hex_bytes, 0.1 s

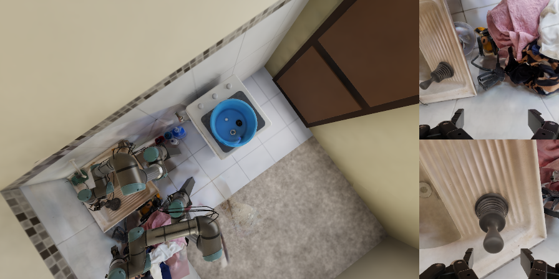R -861 1334 -420, -23 87 -43, 29 -36 -89, 67. L -563 1069 -660, -44 87 -20, 41 0 -91, 88. Camera 1495, 1 100 6, 100 -1 0

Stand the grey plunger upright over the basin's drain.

7F67FB86B8008008003A7800800800800800800000
